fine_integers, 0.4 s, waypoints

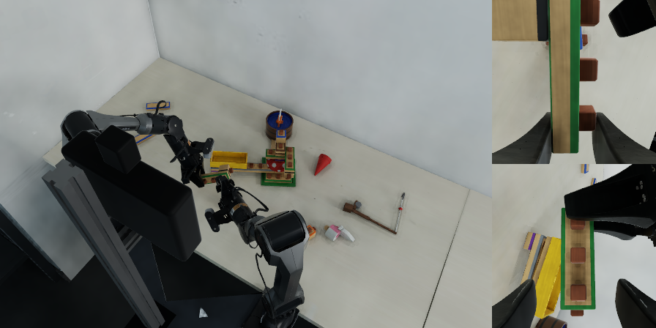R 207 29 147, 51 79 -33, 8 34 94, 57. L 208 113 120, -3 -45 -89, -88 -41 23, 26. Camera -346 -411 1176, 51 33 -79, 53 -85 -1
20657,2859,14666,5168,22310,15241,5713,20784,11277,11978,23213,-14067,2982,2620

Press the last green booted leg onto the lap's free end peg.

20503,3117,14561,5005,22375,15244,5782,20788,11282,11979,23204,-14068,2972,0
